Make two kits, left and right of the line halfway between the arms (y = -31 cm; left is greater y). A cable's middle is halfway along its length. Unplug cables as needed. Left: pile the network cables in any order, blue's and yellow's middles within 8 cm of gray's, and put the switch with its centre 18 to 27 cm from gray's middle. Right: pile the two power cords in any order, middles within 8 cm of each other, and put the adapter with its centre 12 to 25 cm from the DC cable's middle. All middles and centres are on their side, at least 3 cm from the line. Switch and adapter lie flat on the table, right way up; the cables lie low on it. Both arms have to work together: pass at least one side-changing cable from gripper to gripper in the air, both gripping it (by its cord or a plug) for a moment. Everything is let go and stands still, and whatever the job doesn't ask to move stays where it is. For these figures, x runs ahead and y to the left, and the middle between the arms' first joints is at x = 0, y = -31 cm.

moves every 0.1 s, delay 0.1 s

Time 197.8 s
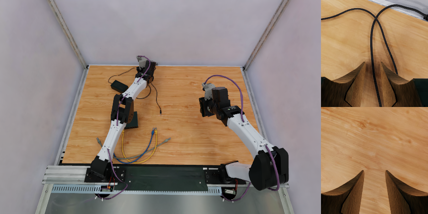C559 R562707374476572565594500534035 L469737457465553577592505539024

L505532488492502500500
L505534486491502500500
L505537485490502500500
L504541483489502501500
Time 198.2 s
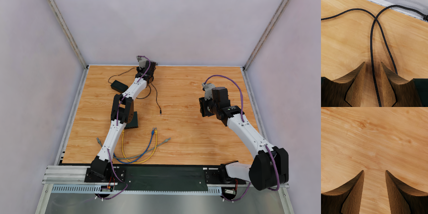C559 R562707374476572565594500534035 L469737457465552578592504539024

L504544481488502501500
L504547479486503501500
L503550478485503501500
L503554476484503502500
L503557474483503502500
L503561472482503502500
L503563471481504502500
L502566470480504503500
L502566470480504503500
L503566470479504503500
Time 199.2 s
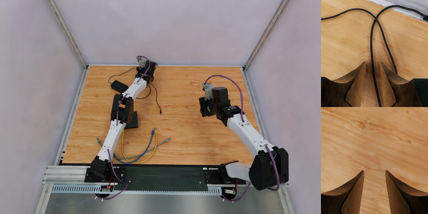C559 R562707374476572565594500534035 L469737457465552578592504539024

L502566470479504503500
L502565470480504503500
L502565470480504503500
L503566470480504503500
L502566470480504503500
L502566470480504503500
L502566470480504503500
L502566470480504503500
L502566470480504503500
L503566470480504503500
L502566470480504503500
L500500500500500500500
hold
L500501499
L501502498
L501506498
L501509498
L501510498
L501510498499500500495
L501510498499500500495
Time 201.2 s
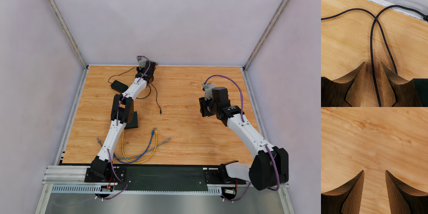C559 R562707374476572565594500534035 L469737457465552578592504539023

L501510498498500500492
L501510497498500500492
L500510497498500500492
L501509497498500500494
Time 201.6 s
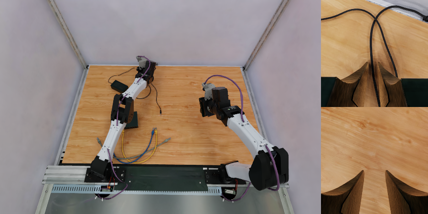C559 R562707374476572565594500534035 L469737458465552578592504539013

L501510497498500500495
L501509497498501500495
L501509497498500500495
L501509497
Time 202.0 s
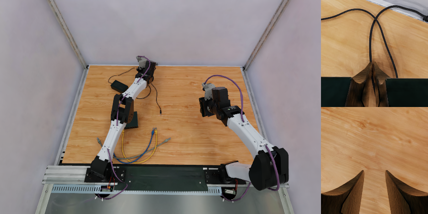C559 R562707374476572565594500534035 L469737458465552578592504539003

L501509497
L501509497
L500509497
L501509497498500500506
L501509497
L501509497
L501509497
L501509497
L501509497
L500509497
L501509497
L501509497
L501509497
L501509497
L501509497
L501509497
L501509497
L501508498
L501508498
L501504498
L501500498
L501496498
L501492498
L501488499
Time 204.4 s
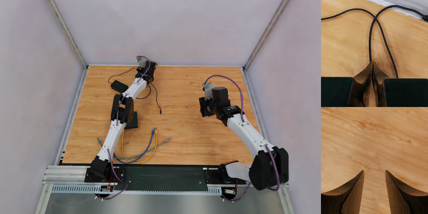C559 R562707374476572565594500534035 L469737457465553577592504539002

L502485500
L502482502
L503477505504500498500
L504478508505500498500
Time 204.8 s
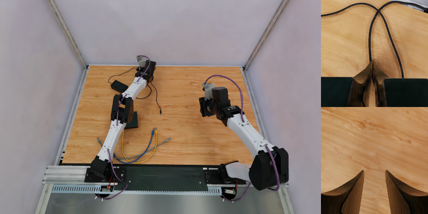C559 R562707374476572565594500534035 L468737455464556574592509539002

L505478509506500497500
L505479511507500497500
L506479511508500497500
L506479511508500497500
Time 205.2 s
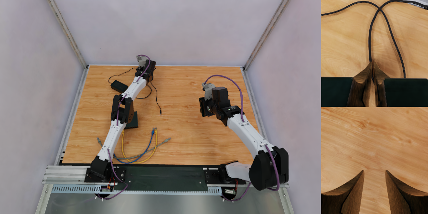C559 R562707374476572565594500534035 L467737454463558573592510538002

L506479511508500497500
L506479511508500497500
L506479511508500497500
L506479511508500497500
L506479511508500497500
L505480511508500497500
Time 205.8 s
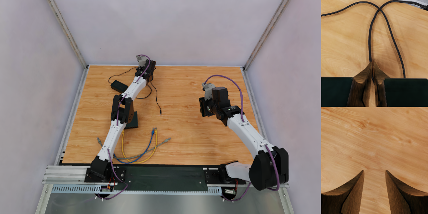C559 R562707374476572565594500534035 L468736454463557573592510538002

L505484509507500497500
L504488507505500498500
L503490505504500498500
L503490505504500498500
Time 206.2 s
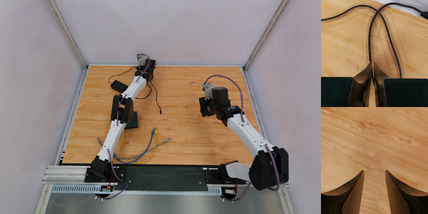C559 R562707374476572565594500534035 L468734456464555575592507539002

L503493504503500499500
L503493504503500499500
L503493504503500499500
L502495503
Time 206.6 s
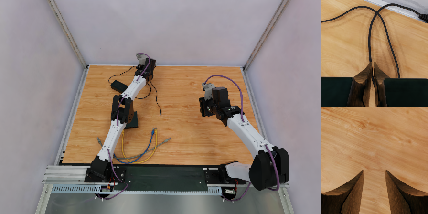C559 R562707374476572565594500534035 L468732456464555576592506539002

L502498502
L502498502
L502498502
L502498502
L502498502
L502498502
L504489502504504499500
L505480503505507499500
L507471502507510499500
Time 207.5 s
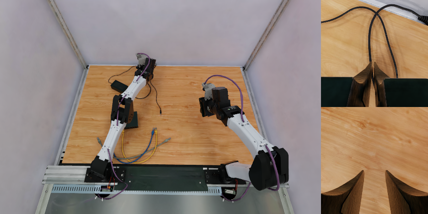C559 R562707374476572565594500534035 L468734456465555576592506538002

L509447507511512497500
L510433508513512497500
L512426509514512497500
L512427507513511497500
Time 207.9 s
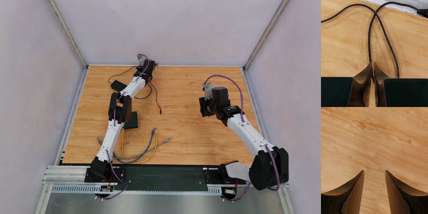C559 R562707374476572565594500534035 L470731455472554580595505530002

L512432503510511498500
L512437500508510499500
L512439497507509500500
L513437496506509500500
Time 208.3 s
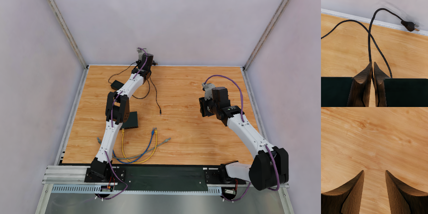C559 R562707374476572565594500534035 L473718457480549585598502522002

L512432495506508500500
L513427495507508499500
L514426493507508499500
L512440492506507499500
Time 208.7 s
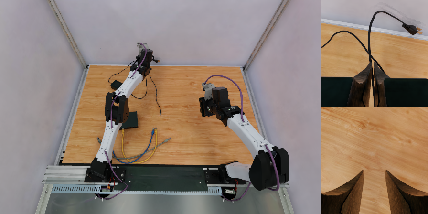C559 R562707374476572565594500534035 L474708457484547587599502517002

L511452492505506499500
L508464493504505500500
L507468494504504500500
L507468495505503499500
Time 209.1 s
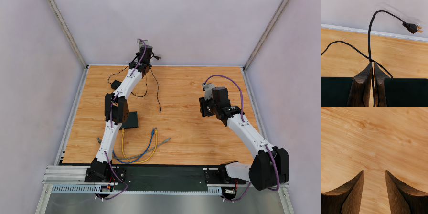C559 R562707374476572565594500534035 L475703456487547587599502514002

L507466496505503499500
L507466496505503499500
L507466496506503498500
L507468497506503498500
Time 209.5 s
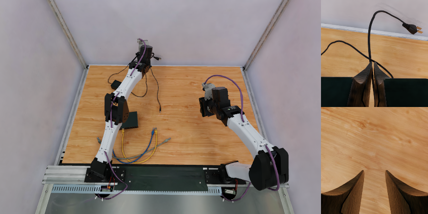C559 R562707374476572565594500534035 L475702456487548587599502514002

L507470497505503499500
L507470497505502499500
L507469497506502499500
L507470497506502499500
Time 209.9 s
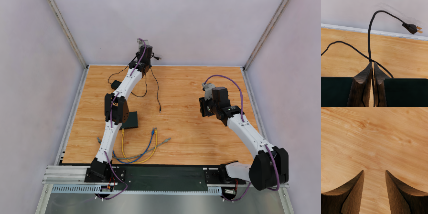C559 R562707374476572565594500534035 L475702456487548587599502513002

L507471497506502499500
L507471497506502499500
L507472497506502499500
L507471497506502499500
L507471497506502499500
L506471497506502499500
L506471497506502499500
L506471497506502499500
L506471497506502499500
L506471497506502499500
L506472498506502498500
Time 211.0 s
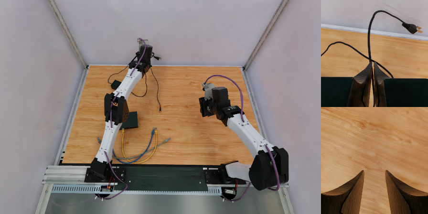C559 R562707374476572565594500534035 L476701455487548587599503513002

L505475500505502498500
L503484501504501499500
L501495502
L501498502
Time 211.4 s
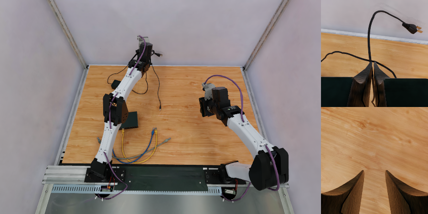C559 R562707374476572565594500534035 L477695455489544589599501512002

L501498502
L501499502
L501499502
L501498502
L512506493499505499500
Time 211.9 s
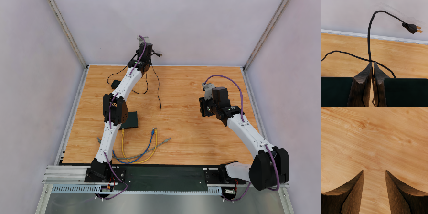C559 R562707374476572565594500534035 L477695455489544589599501512002

L523513485498509499500
L522512485498508499500
L529510484499511499500
L532509484500512498500
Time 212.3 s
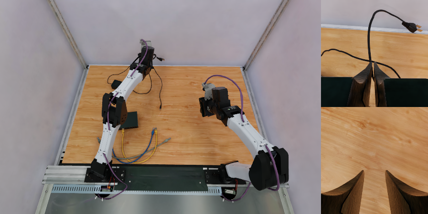C559 R562707374476572565594500534035 L481699450494547588600502506002

L528514482498512499500
L531516480497513499500
L534517479497514499500
L531518480497513499500
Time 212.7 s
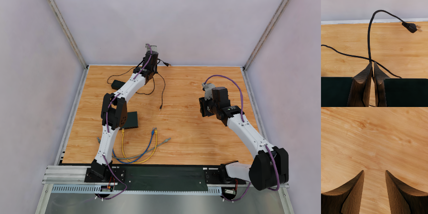C559 R562707374476572565594500534035 L489703444503549587600502495002

L532520478497514499500
L533522478497515499500
L528520480497513499500
L525525480496513500500
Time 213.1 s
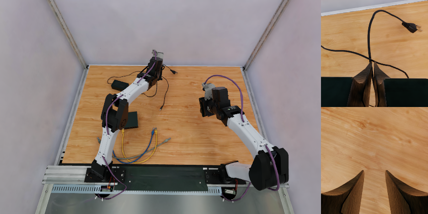C559 R562707374476572565594500534035 L498710437514552584598502482002

L521530479495514500500
L514526483495511500500
L509530484494511501500
L507531485494510501500
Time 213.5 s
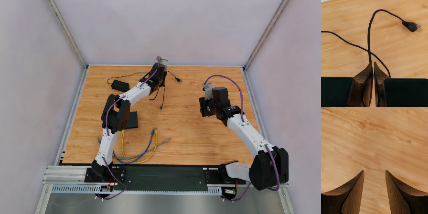C559 R562707374476572565594500534035 L504717431523556580596501471002

L505527488495508501500
L503530487495508501500
L502527489495507501500
L501529489495507501500
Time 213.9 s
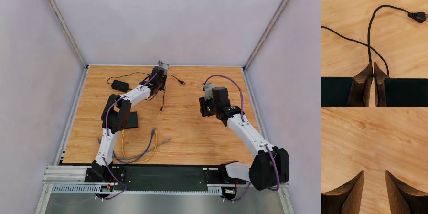C559 R562707374476572565594500534035 L505724428528559576594501465002

L501524491495506501500
L500523492496504501500
L499523493497503501500
L498524493497502501500
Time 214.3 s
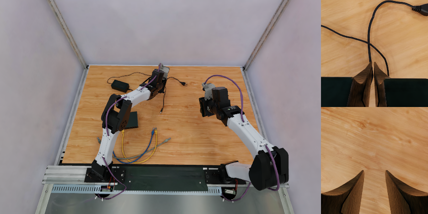C559 R562707374476572565594500534035 L505727426531560574592501461002

L499522494497502501500
L500520495497502500500
L500520495497502500500
L500523494497502501500
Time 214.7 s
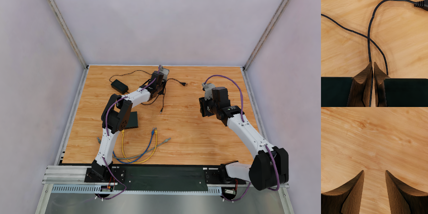C559 R562707374476572565594500534035 L505730425531560573592501460002

L499522494496501501500
L500520495496501501500
L500518495496501501500
L500519495496501501530
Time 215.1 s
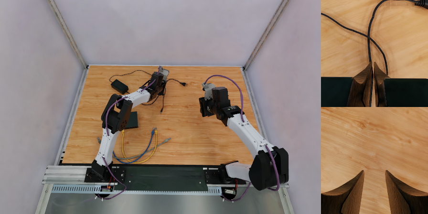C559 R562707374476572565594500534035 L505731425532560573592501460002

L500519495496501501530
L500519495496501501522
L499519495496501501500
L499519495496501501500
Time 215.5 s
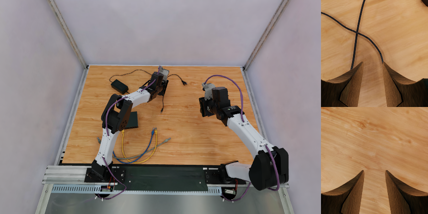C559 R562707374476572565594500534035 L505731425532560574592500460031

L499518495496501501500
L500517496496501501500
L500516497496501501500
L500516497497501501500
L499516497497501501500
L499516497497501501500
L499517496496501501500
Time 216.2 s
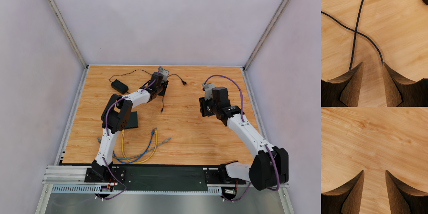C559 R562707374476572565594500534035 L505731424532560573591500459031

L499517496496500502500
L499517496496500502500
L499517496496500502500
L498517497496500502500
L498517497496500502500
L498516497496500502500
L498516497496500502500
L498516497496500502500
L498516497496500502500
L498516497496500502500
L498516497497500502500
L499514497497500501500
L499507499
